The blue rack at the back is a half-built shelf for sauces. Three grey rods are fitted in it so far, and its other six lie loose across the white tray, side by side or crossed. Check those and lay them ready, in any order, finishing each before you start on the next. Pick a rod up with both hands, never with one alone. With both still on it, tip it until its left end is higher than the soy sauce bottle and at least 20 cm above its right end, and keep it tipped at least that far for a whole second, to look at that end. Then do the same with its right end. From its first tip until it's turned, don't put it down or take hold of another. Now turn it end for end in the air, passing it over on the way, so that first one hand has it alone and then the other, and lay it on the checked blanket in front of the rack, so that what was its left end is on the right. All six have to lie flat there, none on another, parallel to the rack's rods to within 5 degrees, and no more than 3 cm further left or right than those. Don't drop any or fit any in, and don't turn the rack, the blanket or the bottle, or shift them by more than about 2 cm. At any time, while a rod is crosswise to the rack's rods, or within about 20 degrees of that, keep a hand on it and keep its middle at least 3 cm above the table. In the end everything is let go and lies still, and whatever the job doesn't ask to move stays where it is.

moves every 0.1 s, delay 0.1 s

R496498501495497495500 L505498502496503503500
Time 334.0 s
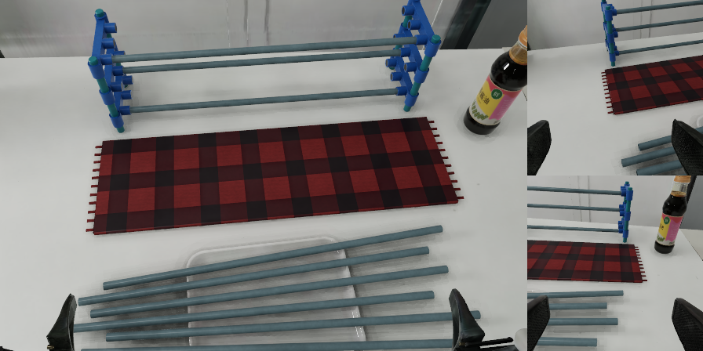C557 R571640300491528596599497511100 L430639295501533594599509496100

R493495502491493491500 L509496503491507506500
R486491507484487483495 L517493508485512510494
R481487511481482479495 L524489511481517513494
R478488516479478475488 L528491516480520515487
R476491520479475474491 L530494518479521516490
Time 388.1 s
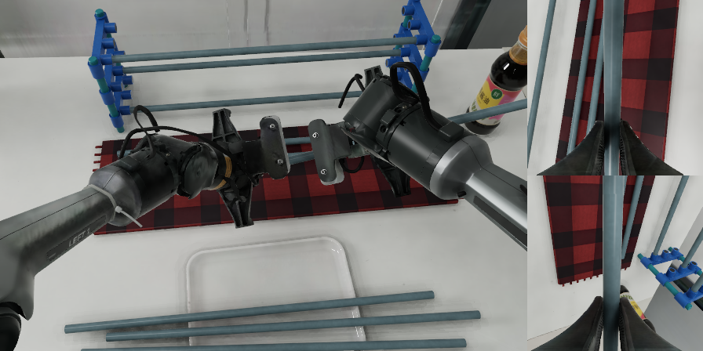C557 R544633352529581551478454586012 L497651350536578550521546414012

R501506496 L504505498
R500506497 L503504499
R499505497 L501503500
R499504498
R499503498
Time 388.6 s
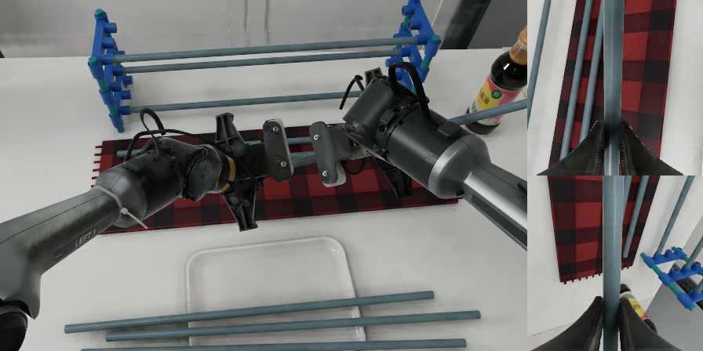C557 R544634352530582549477456587012 L498653349536579549522544413012

R499502498
R499502498
R499502498
R499502498
R499502499
R499501499500500500521
R499500499500500500521
R497491494504499500526
R499482491508498499512 L499497502
R503470487509499503505 L498492495498496496490
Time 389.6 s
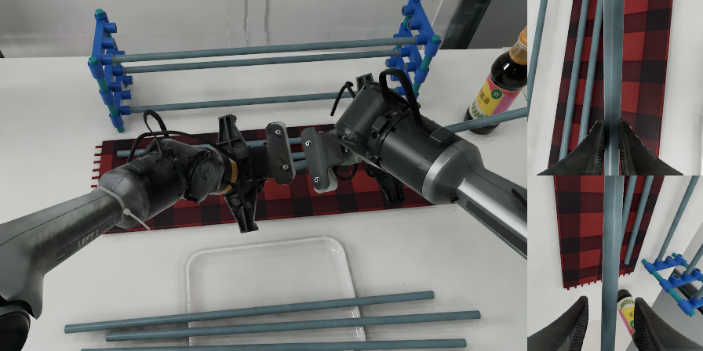C557 R541634349528582550477456587039 L499654349536579549520544413012

R507460485510500506500 L499486489495493494490
R509458483510507516500 L499480480491490491490
R509461480509514525500 L499477472487488489490
R507471482507519530500 L498480469486488489490
R505477485506522531500 L498485469486488490490
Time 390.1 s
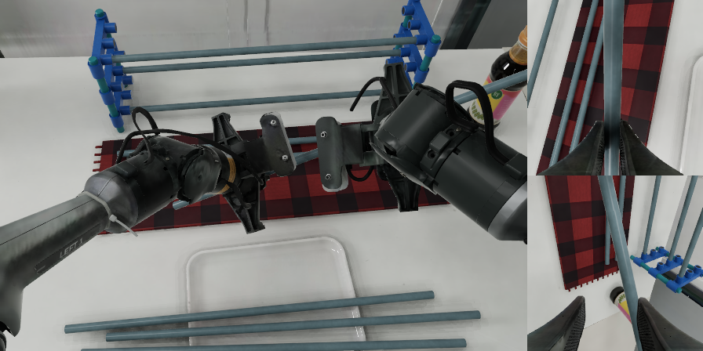C557 R541620342516580557493443582041 L500647344539579548533537413012

R503483490504524531500 L498488472487489491490
R502486493504525532500 L498490473488490491490
R500487495503525532500 L498491475488490492490
R499487497503526531500 L499492475489491492490
R498488498502526531500 L499493475489491492490
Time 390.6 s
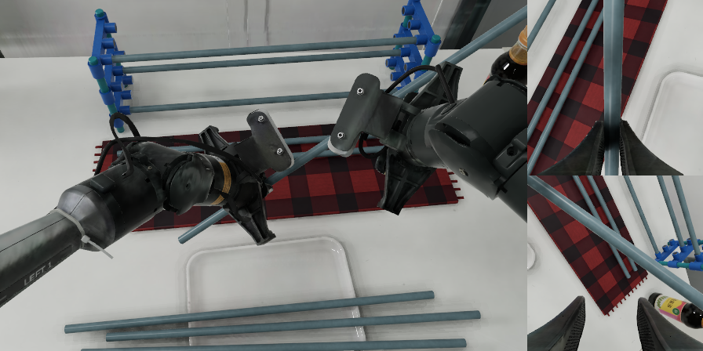C557 R539615337498582557543449574041 L500642336543579544548521415012

R497488499501526531500 L498493475489491492490
R496488501500526531500 L498494475489491492490
R495489501500526530500 L498494475489491492490
R494489502499527530500 L499495475488491492490
R493489502499527530500 L499495474488490491490
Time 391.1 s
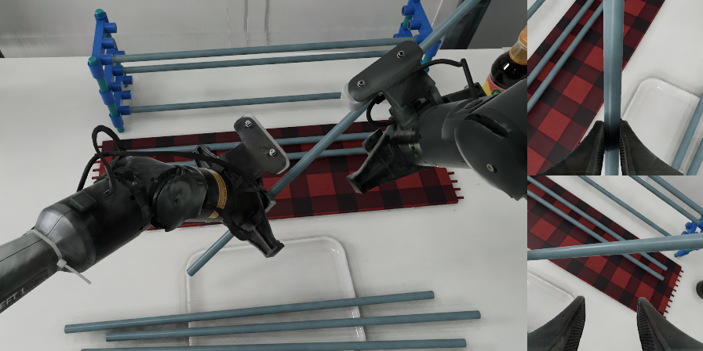C557 R535612336484580557582478553041 L501639328546579540559506420012

R491489502498527530500 L498495473488490491490
R490490502498527530500 L498496472487489491490
R484491500497526530500 L499496470486488489490
R479493498496526530500 L499496467485487488490
R471495494496522527500 L499497464484486487490
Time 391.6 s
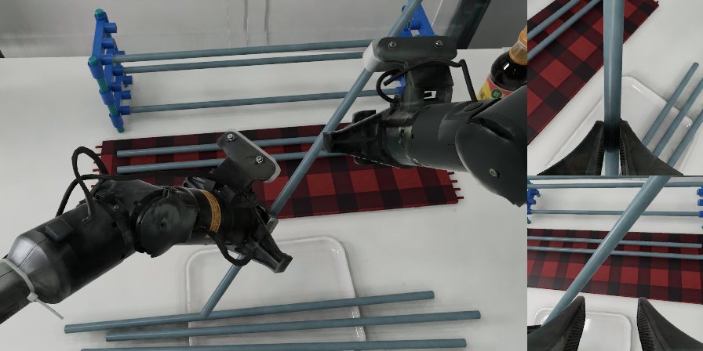C557 R528610336474576560597519518041 L502637319551578536570487430012

R467497491497518523500 L500497464484485486490
R472499492500511514500 L500497471487487488490
R479500494502507507500 L500497478490489490490
R491500499503503502500 L499498487494493494490
R500500503503502499500 L499498493497496496490
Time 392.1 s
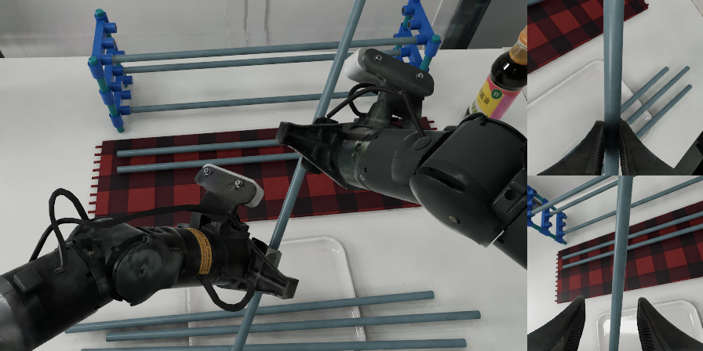C557 R514609329466572561589545498041 L503637307557576532577466446012

R505500506502501498500 L498498497498498498490
R506500506502501497500 L498498497
R506500506502501497500 L498498497
R506500506502501497500 L498498498
R505500505 L498499498
